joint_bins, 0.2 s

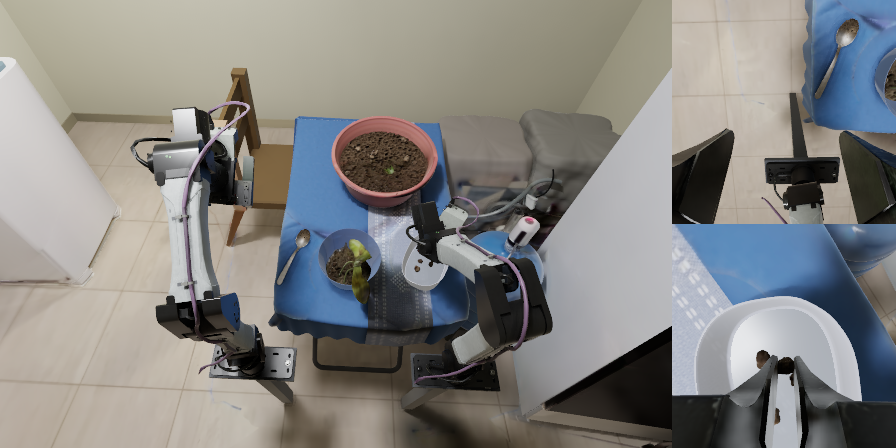R joints 16 89 45 -19 30 43, 320 -223 43, 52 -37 -77, -56 -83 2, 13. L joints 11 86 111 -87 6 11, 279 291 317, 48 -2 -88, -3 -100 1, 87. Camera -176 32 988, 52 3 -86, 4 -100 0

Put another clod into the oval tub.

128 129 128 128 128 129 78 126 122 116 136 128 128 138
